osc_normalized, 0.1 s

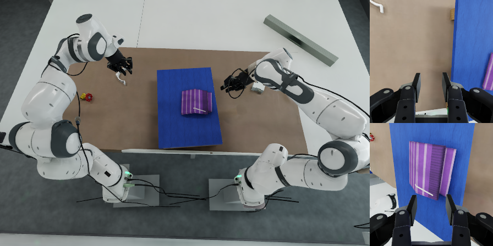R 421 -216 251, -5 66 -75, 9 -74 -66, 44. L 485 315 292, 0 -26 -97, 8 -96 26, 34. Camera -197 -1 1182, 40 0 -92, 2 -100 1

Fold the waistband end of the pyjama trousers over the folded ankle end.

[0.009, -0.076, 0.065, -0.089, -0.010, 0.005, 0.00, 0.000, 0.000, 0.000, 0.000, 0.000, 0.000, 0.23]
